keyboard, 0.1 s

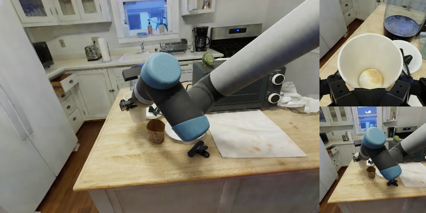R -105 261 487, -36 63 69, 88 0 47, 74. Camera 405, -4 49 87, 100 7 0

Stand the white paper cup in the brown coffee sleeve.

> d14 s7
